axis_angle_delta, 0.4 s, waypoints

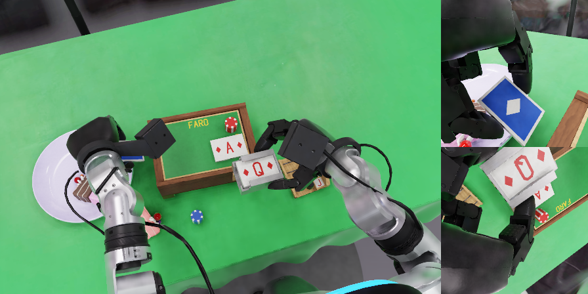R 261 -91 167, 2 71 -71, 100 -4 -1, 53, tips 12 47 133, 11 111 128, -32 41 64. L 408 136 84, 7 -16 -98, -100 0 -7, 43, tips 3 -59 124, 2 -111 133, -39 -44 57. Camera 72 59 771, 38 -13 -92, -34 -94 0

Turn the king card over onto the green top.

right position: 0.0 0.0 0.0; rotation: 0.35 0.91 0.22 0.1; gripper: 3.6; thumb: 0.0 0.0 0.0; index: 0.0 0.0 0.0
left position: -2.0 -0.4 3.2; rotation: -0.97 0.18 -0.14 18.0; gripper: 3.3; index: 0.0 0.0 0.0
